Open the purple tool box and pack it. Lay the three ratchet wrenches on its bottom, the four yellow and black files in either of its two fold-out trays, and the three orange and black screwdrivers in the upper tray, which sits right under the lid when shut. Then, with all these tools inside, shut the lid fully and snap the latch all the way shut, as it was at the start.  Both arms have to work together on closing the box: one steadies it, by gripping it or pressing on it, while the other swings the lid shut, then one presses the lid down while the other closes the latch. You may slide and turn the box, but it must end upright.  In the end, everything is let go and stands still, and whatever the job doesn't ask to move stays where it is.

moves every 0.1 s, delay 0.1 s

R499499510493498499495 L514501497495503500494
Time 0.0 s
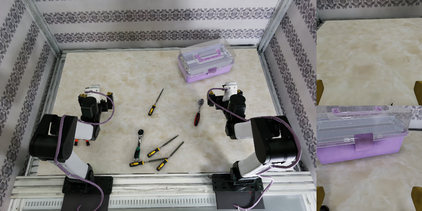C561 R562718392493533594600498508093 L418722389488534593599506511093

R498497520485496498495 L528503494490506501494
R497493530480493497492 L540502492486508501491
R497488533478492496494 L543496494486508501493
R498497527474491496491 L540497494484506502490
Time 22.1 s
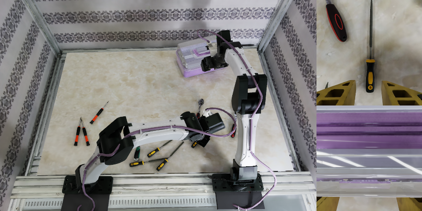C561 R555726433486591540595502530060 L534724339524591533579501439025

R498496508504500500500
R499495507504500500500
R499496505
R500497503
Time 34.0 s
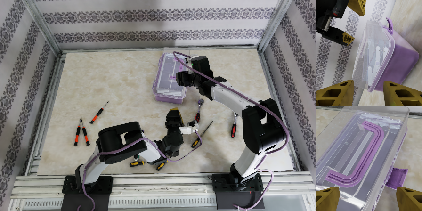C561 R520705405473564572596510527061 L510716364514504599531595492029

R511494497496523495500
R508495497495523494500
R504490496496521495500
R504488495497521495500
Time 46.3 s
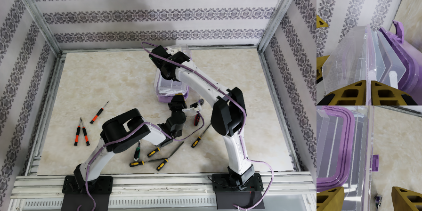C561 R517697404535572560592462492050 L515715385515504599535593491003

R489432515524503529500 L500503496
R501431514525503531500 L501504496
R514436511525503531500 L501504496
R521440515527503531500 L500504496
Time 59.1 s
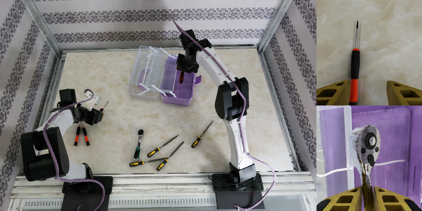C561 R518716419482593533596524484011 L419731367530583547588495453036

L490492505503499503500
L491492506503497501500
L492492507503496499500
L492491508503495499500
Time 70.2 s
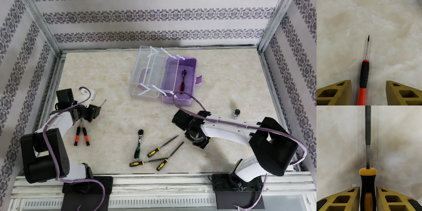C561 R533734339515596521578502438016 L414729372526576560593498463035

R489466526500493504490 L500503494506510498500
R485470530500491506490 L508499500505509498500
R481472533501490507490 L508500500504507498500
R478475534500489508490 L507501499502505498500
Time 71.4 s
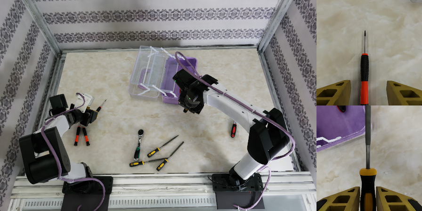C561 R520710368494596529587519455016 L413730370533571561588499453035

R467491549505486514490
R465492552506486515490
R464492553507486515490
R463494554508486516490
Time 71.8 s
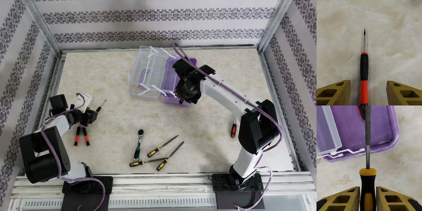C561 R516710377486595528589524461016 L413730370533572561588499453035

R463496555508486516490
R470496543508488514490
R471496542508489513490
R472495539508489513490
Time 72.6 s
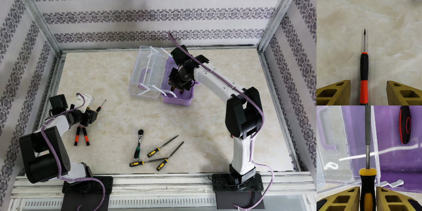C561 R506712394471591529589537474016 L413730370533572561588499453035

R479493532508492511490
R480494531507493510490
R482494529507494510490
R482494529507494510490
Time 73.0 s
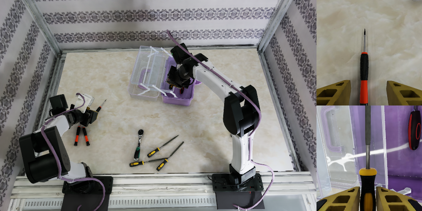C561 R504712397467590529589540477016 L413730370533572561588499453035

R483495528507494509490
R483494528507494509490
R484494526507494509490
R485493523507495508490
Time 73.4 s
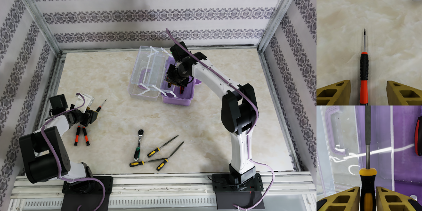C561 R502713399465589529589541478016 L413730370533572561588499453035

R486493521507495508490
R487493521507496508490
R487493521506496508490
R487494520506496508490
R489494518506496507490
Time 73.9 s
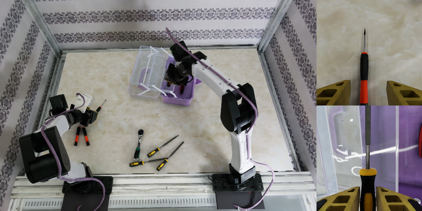C561 R501712402462588529588544480016 L413730370533572561588499453035

R492495512505497505490
R494495508504498503490
R496496505502499502490
R498498503
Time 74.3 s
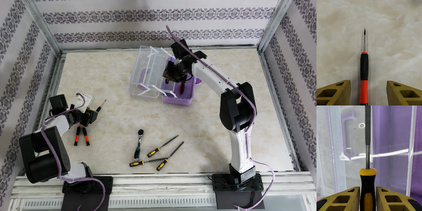C561 R499711404458585532586548484016 L413730370533572561588499453035

hold
R501502499
R502502499
R502502499
R501501499
R501501499
R501501499
R501501499
R501501499
hold
R497506503 L498506510
R493513507 L496513521
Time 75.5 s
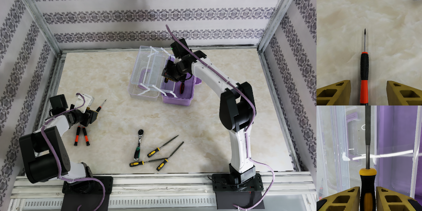C561 R498711405457584532586549485016 L413730370533572561588499453035

R491521506 L498521522
R490526503 L500518523504499501500
R489523500 L501509521507499502500
R490523499 L505507517507500502500
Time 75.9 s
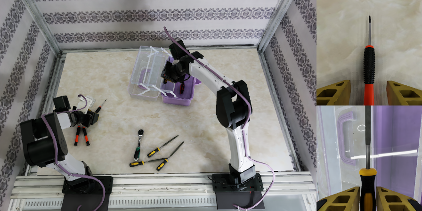C561 R497716407458585531586548484016 L411740373533574559589496455035

R493522495 L507508510504500501500
R494521491 L507508507
R496515491500501500514 L506506506
R497509492500501500509 L505505505
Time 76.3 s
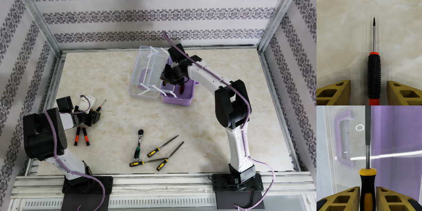C561 R496721407457585531586549484016 L412743375531572562590499455035

R497501492501501500507 L506507501
R500500489 L508509498
R507487488 L508510496498501500465
R515474486 L507510494497501500465
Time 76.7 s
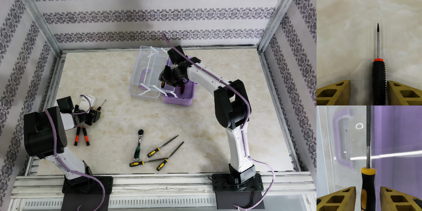C561 R496722407457584531585550485025 L412742377531570565590501456025

R526466485500501497500 L506507495496501500486
R533459483501501496500 L506504495496500500487
R540466481502502494500 L506497495496500500487
R542479477501503493500 L506490495496500500487
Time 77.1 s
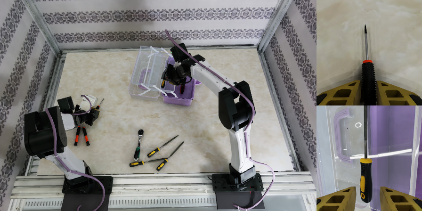C561 R500716405458585531586549484025 L412742378531569565589501455014

R543495470500503490500 L507477495496501500490
R544504468500502489500 L507463497496501499490
R546506469501502488500 L510452504498500500490
R548503472503503489500 L514448509
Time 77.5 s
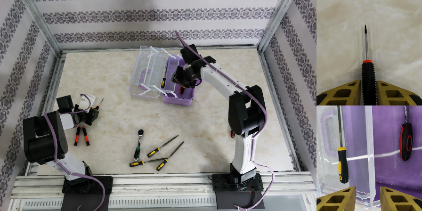C561 R514716397465589530589541480025 L413735377530571564590501456014

R547499475504503489500 L522455510498498500490
R546498477505503489500 L526462511497496500490
R545499479506503489500 L528465514497495501490
R545502478506502489500 L527463517498493502490
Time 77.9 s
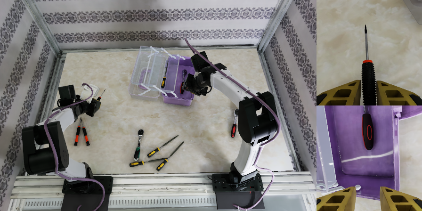C561 R525718390474591531591534477025 L419725381530571564590502456014

R546502478506502489504 L525460520499492502490
R545502479506502489500 L524459521500491502490
R545502479506502489500 L524460521501491502490
R544502478505502489500 L525462521501490503490
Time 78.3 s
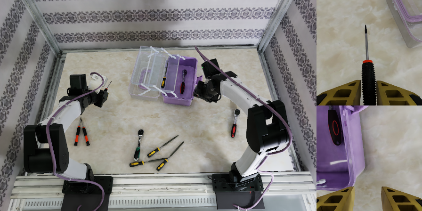C561 R538721384482593532593527475028 L428716388525572565591504460014

R545503477505502489500 L527468521500490503490
R545504477505502488500 L527473522499490503490
R545505477505502488500 L527479522498490504490
R545505477504502488500 L527481523498489504490
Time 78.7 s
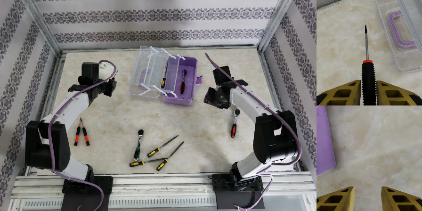C561 R553724376492594534594519472028 L439706397519571568594507466014

R544506477504502488500 L528482524499489504490
R544506476504502488500 L529483524500489504490
R544507475504501487500 L529486524500489504490
R544507476504501487500 L529488524500489505490
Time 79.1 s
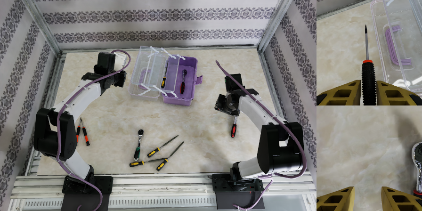C561 R566726370500594535594511468028 L449703405512571569596510472014

R531504483504500490500 L519490516500491504490
R528503485503500490500 L517492513500491504490
R526503486503500491500 L515492512500492504490
R528504484503501491500 L518491515501493503490
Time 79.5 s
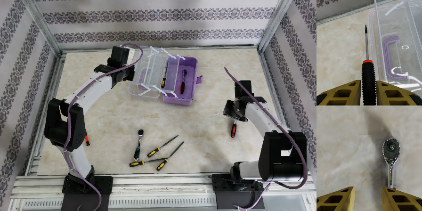C561 R574728366506593536594507468028 L455702411507572570597513478014

R522503486502501492500 L515492509501495503490
R513500491502499493500 L512493506501495503490
R507499494503499494500 L510493506500495503490
R506500494502500495500 L512492508501495502490
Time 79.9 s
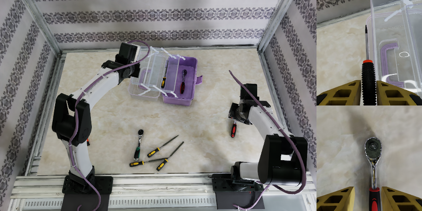C561 R579729364510593536594503467028 L459702415502571570597515482014

R505500494502500496500 L512493506501496502490
R505500494502500496500 L511493504500497502490
R504500495502500497500 L510493504500497503490
R503499497 L510492504501497503490
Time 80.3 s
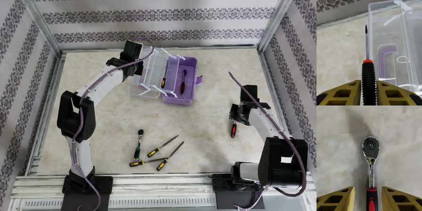C561 R579729363512592538595501468028 L462702417500571570598515484014

R502500499 L510493503501497503490
L508494501500497502490
L506494500
L504494499
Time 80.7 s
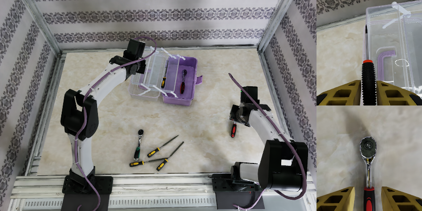C561 R580729363513591539595500467028 L464702419499571570598516486014

L504494499
L504493499
L504493499
L504494499
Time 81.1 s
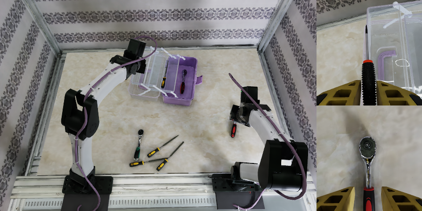C561 R580729363513591539595500467028 L464701419498571570598516487014

L502497499
hold
hold
hold
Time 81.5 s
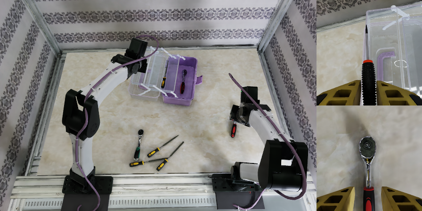C561 R580729363513591539595500467028 L465700419497571571598517487014

hold
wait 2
R501508510500500500508 L502504503
R502517520500499500508 L504508505
R503527519499499500505 L505515505
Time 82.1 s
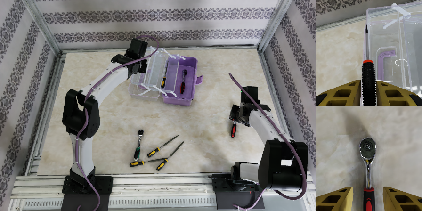C561 R580729364513591539595500467033 L464701419496571570598518487014

R503534515 L505519503
R502528509 L503520502
R501524505 L502523500503501499490
R500518505 L499521499503501499490
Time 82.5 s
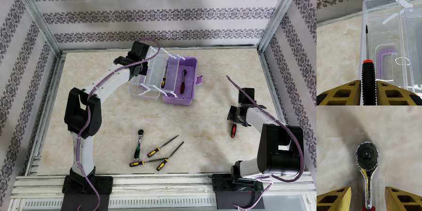C561 R581738366514592537594499467036 L465706419496573569597518487014

R500515505 L499515498503501499490
R500514504 L500505500504501498514
R499514502 L499499499504501498508
R499513500499498501500 L497498496503501499507
